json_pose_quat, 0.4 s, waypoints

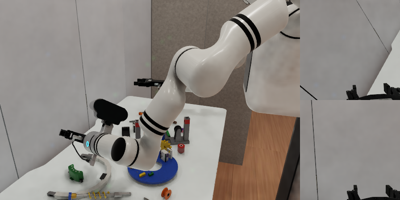R 558 -281 168, 99 15 0, 15 -99 -6, 62. L 559 244 142, 83 -47 -30, -55 -63 -55, 62. Camera 117 763 515, 32 -88 -37, -94 -34 0
{"right": {"position": [0.558, -0.281, 0.168], "rotation": [0.075, -0.705, -0.030, -0.704], "gripper": 0.062}, "left": {"position": [0.559, 0.244, 0.142], "rotation": [0.031, -0.682, 0.432, -0.589], "gripper": 0.062}}

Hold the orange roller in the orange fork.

{"left": {"position": [0.519, 0.257, 0.164], "rotation": [0.109, -0.512, 0.705, -0.478]}}
